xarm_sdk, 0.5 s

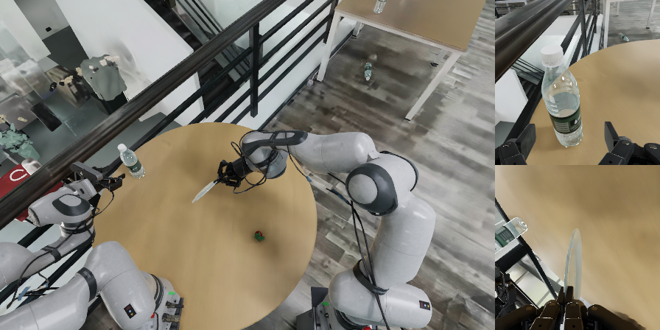R 439 154 166, -21 78 -59, -56 -59 -58, 5. L 457 585 175, 80 -31 -51, -39 -92 -7, 80. Camera -107 -12 1194, 52 4 -85, 6 -100 -1
right.set_servo_cartesian([439.4, 154.1, 165.8, -135.0, 34.1, -14.5])
right.set_gripper_position(47)
left.set_servo_cartesian([457.0, 585.4, 174.6, -172.7, -59.0, -29.5])
left.set_gripper_position(764)

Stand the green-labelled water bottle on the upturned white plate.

right.set_servo_cartesian([412.9, 170.0, 144.9, -125.7, 17.3, -0.1])
right.set_gripper_position(5)
left.set_servo_cartesian([472.3, 596.7, 144.7, -179.7, -66.3, -20.4])
left.set_gripper_position(850)
